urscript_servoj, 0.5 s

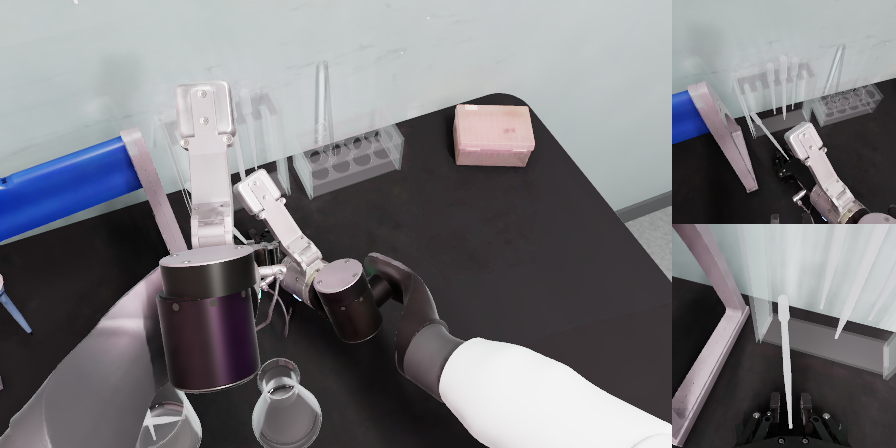R joints 56 -8 -60 -17 49 6 -4, 697 33 17, 79 32 -51, 38 -92 1, 20. L joints -74 32 72 -101 -124 33 74, 542 60 240, 66 -12 -74, -18 -98 0, 23. Camera 183 73 796, 53 -18 -83, -32 -95 0
servoj([0.9734, -0.1433, -1.0513, -0.2902, 0.8507, 0.1071, -0.0695]) # right
rq_move(181) # right
servoj([-1.2973, 0.5562, 1.2617, -1.7671, -2.1666, 0.5758, 1.2867]) # left
rq_move(170) # left

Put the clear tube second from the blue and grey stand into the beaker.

servoj([0.9928, -0.1883, -1.0520, -0.1868, 0.8492, 0.0664, -0.0326]) # right
rq_move(186) # right
rq_move(168) # left
